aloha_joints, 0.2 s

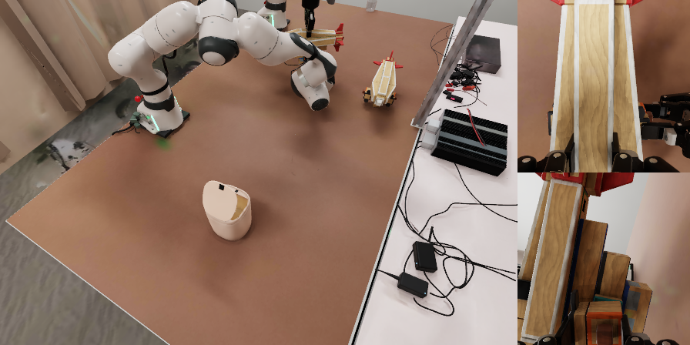R joints 6 60 31 -90 66 106 -64, 419 33 137, -51 86 -1, 20 11 -97, 47. L joints -59 10 9 -115 0 125 -80, 390 89 226, 2 1 -100, 52 -85 0, 32. Camera 861 -1146 848, -33 52 -78, 87 50 -3
[-1.026, 0.172, 0.158, -2.007, -0.002, 2.175, -1.398, 0.36, 0.099, 1.041, 0.546, -1.573, 1.159, 1.854, -1.113, 0.53]

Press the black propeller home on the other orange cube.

[-1.028, 0.173, 0.157, -2.007, -0.001, 2.174, -1.400, 0.00, 0.086, 1.047, 0.559, -1.585, 1.153, 1.863, -1.466, 0.09]
